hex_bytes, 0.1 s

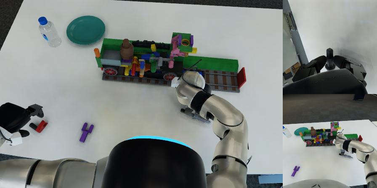R 169 674 262, -14 70 -69, 28 70 65, 15, tips -14 69 130, -14 92 128, -51 38 63. L -355 644 208, 8 99 13, 54 -15 83, 55, tips 8 47 128, 9 112 136, 43 37 57. Camera 699, 0 90 44, 100 0 0

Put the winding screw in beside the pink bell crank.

7FF7967617CF8487EFFFF8008008008008008008008008008008008008008008005DF800800800800800800800800800
